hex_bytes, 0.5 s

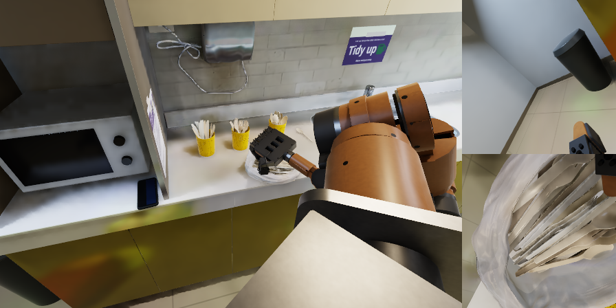R 130 645 769, 2 97 24, 6 24 -97, 28, tips -96 -79 144, -88 -105 146, -65 -122 144, -37 -90 43, -19 -109 34. L -735 930 -43, -83 41 39, 46 8 89, 151, tips -95 46 167, -183 208 116, -160 232 110, -37 91 43, -19 109 34. Base. Head -45 38. Camera 686, -1 61 79, 100 1 0

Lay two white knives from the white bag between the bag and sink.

7FC813848800800800D15800800800800800800800800800800800800800800800800800800800800800000800800800800800800800800800800800800800800800800800800800800
